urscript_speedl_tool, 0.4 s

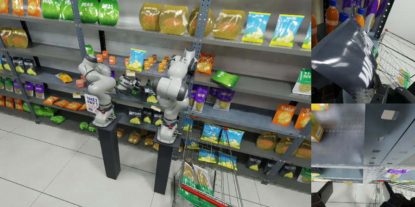R 324 619 1395, 14 87 47, 97 -2 -25, 88. L -35 935 1583, 89 42 -16, -5 -25 -97, 59. Camera 1415, 4 56 83, 100 -6 0

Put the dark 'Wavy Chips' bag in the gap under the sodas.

speedl(in_tool([0.000, 0.000, 0.000, 0.00, 0.00, 0.00]), a=5) # right
rq_move(0) # right
speedl(in_tool([0.014, 0.014, -0.009, 0.00, 0.00, 0.00]), a=5) # left
rq_move(83) # left
